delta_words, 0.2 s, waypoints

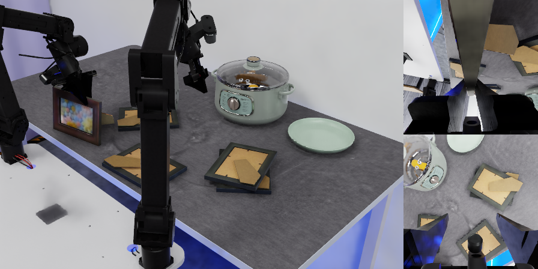R 1 501 1133, 37 88 28, 16 24 -96, 79. L -334 643 1295, 47 76 -44, 53 16 83, 13. Camera 772, 0 50 86, 100 -1 0

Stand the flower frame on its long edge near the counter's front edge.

R right 0 open 1 L left 4 down 3 near 4 tipnear 1 tipleft 2 close 13
